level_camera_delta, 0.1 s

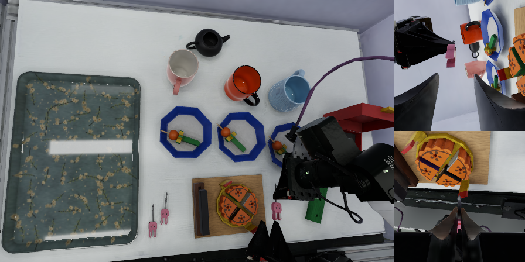R 319 557 -60, -16 98 -14, 98 15 -11, 4. L 297 558 -136, 47 21 86, -19 97 -14, 43. Camera 708, 21 97 15, 98 -21 0

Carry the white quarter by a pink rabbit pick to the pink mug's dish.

R500500500500500500496 L503494500500500496501
